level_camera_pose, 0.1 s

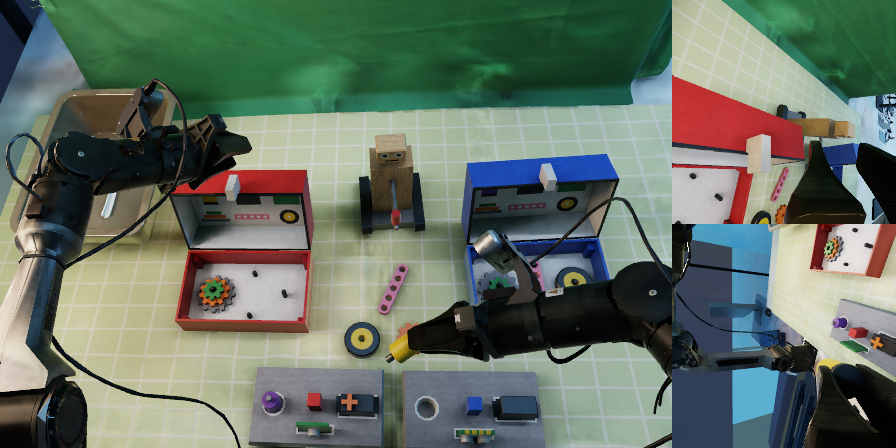R 45 611 198, -90 44 1, 43 89 12, 24. L -190 599 457, 57 62 54, 68 -73 12, 33. Camera 851, -7 87 49, 100 8 0
R511653299410544501543589512024 L453650364557562554568427512033

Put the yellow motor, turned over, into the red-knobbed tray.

R511649301408539505539592504000 L460646358564557552559420515033
